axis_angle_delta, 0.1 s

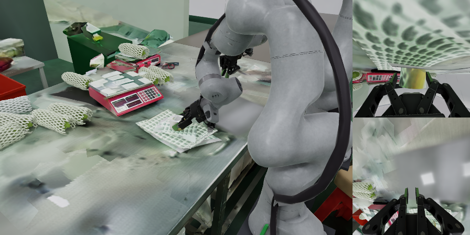R 494 -383 165, 22 -5 -97, -91 34 -23, 25. L 536 13 52, 70 27 -66, -36 93 -1, 87. Camera -46 837 719, 49 -69 -53, -82 -58 0

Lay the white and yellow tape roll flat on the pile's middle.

right position: 0.0 0.0 0.0; gripper: 2.4
left position: -1.3 -0.2 2.5; rotation: 0.53 0.79 -0.31 0.2; gripper: 8.8
